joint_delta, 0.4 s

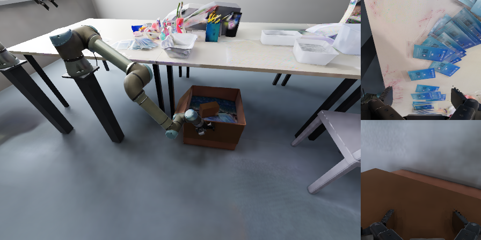R joints -12 28 16 -161 -67 -107, 49 -1188 -480, 29 -48 -83, -10 85 -52, 87. L joints 63 -100 119 -128 -121 56, 416 93 274, 3 -57 -82, 100 6 0, 87. Camera -739 -1131 450, 68 15 -72, 20 -98 -2

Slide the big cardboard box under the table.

R509490515492501504501 L500500500500500500499
